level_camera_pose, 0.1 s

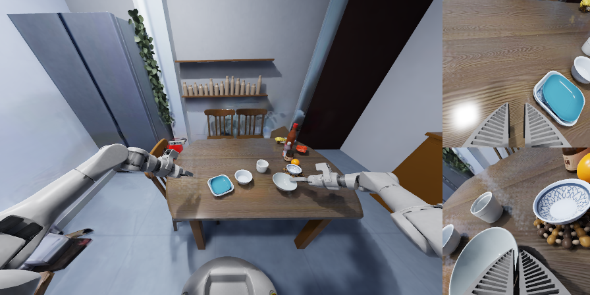R 458 638 560, -53 61 59, 83 50 23, 5. L -200 549 528, 38 78 50, 91 -22 -35, 24. Base. Camera 689, -1 56 83, 100 2 0
R614660390447561559583550523005 L450637382538578550591478465024 B500500500

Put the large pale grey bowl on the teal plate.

R614660390447561559583550523000 L450637382538578550591478466024
